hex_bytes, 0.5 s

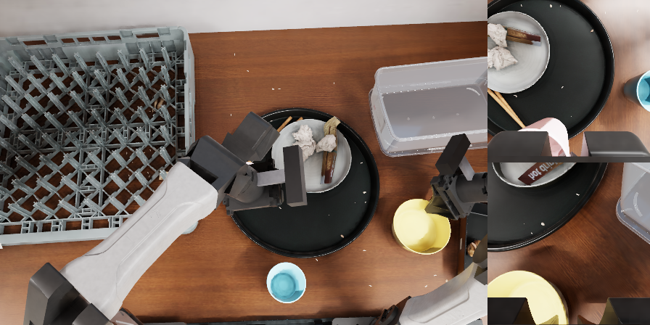R 398 864 228, -54 82 18, 60 23 76, 21. L -11 738 211, 37 93 6, 4 5 -100, 4. Camera 902, -2 93 36, 100 2 0

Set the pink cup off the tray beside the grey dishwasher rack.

8FF7B26877BE7E088CB497FE7FD7FF800800800FFF
